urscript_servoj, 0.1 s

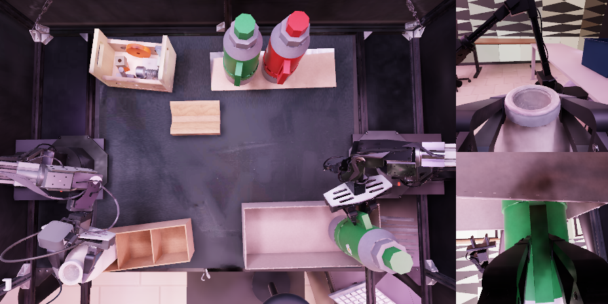R joints -3 -22 56 45 83 51, -142 -330 145, -73 -24 -64, 30 -95 1, 15. L joints -10 -20 66 95 -90 -48, -243 355 224, -98 20 -2, 20 98 2, 48. Camera -13 -3 857, 7 0 -100, -2 -100 0
servoj([-0.0584, -0.3846, 0.9756, 0.7907, 1.4494, 0.8963]) # right
rq_move(189) # right
servoj([-0.1726, -0.3464, 1.1436, 1.6552, -1.5706, -0.8393]) # left
rq_move(43) # left

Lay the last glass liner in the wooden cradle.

servoj([-0.0564, -0.4837, 0.8475, 0.7868, 1.6033, 1.0482]) # right
rq_move(255) # right
servoj([-0.1802, -0.5059, 1.0327, 1.6449, -1.5778, -1.0884]) # left
rq_move(243) # left
